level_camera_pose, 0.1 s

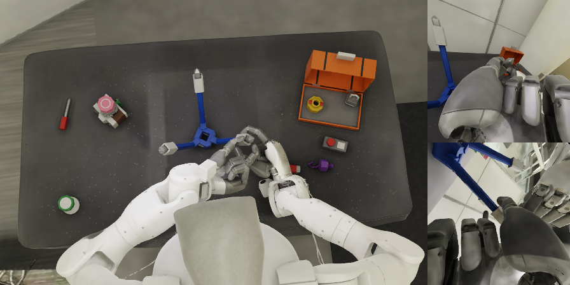R 74 1397 352, -92 9 38, -38 2 -92, 37, tips -50 -75 197, -47 -119 196, -23 -77 97, -4 -81 91, 15 -88 82. L 91 1333 332, 55 -20 81, 79 45 -42, 32, tips -45 77 198, -43 117 197, -21 75 100, -1 76 94, 18 83 84. Camera 1538, 0 97 24, 100 0 0
R519849338408509538462502408037t500500500i500500500m500500500r500500500l500500500 L523833333555480581579545458032t500500500i500500500m500500500r500500500l500500500

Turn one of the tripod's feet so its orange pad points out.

R518849338408509538462502408037 L523833334555480581579545458034
